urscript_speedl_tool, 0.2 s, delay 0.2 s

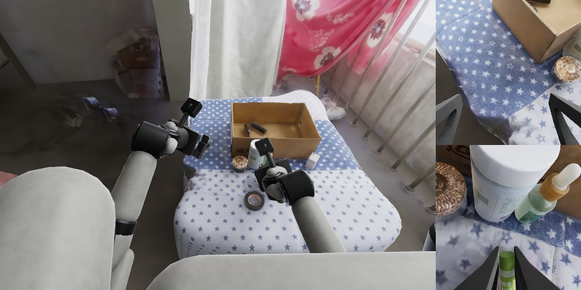R 161 559 431, -4 71 71, 93 -22 28, 13. L -65 462 479, 40 67 62, 83 2 -56, 89. Base. Camera 597, 0 71 70, 100 -1 0

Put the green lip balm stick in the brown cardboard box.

speedl(in_tool([0.123, 0.040, -0.133, -0.01, -0.01, 0.00]), a=5) # right
rq_move(233) # right
speedl(in_tool([0.000, 0.000, 0.000, 0.00, 0.00, 0.00]), a=5) # left
rq_move(2) # left
set_base([0.000, 0.000, 0.00])
